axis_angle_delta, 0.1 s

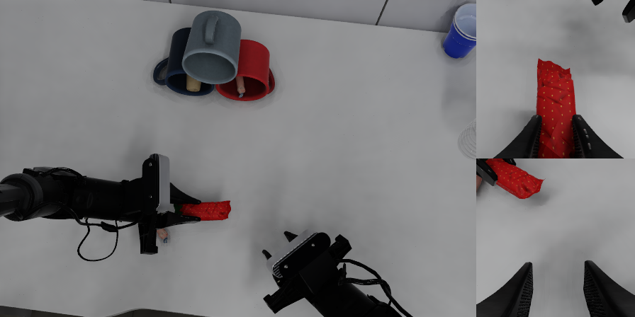R 242 -56 74, 52 55 -65, 72 -69 -1, 37. L 286 90 59, 12 -80 -58, -99 -14 -1, 20. Camera 105 -9 874, 32 4 -95, 13 -99 0

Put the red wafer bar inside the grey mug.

right position: 0.0 0.0 0.0; rotation: -0.71 0.70 0.01 0.1; gripper: 3.8
left position: 0.0 0.0 0.0; rotation: -0.91 0.23 -0.34 0.1; gripper: 1.7
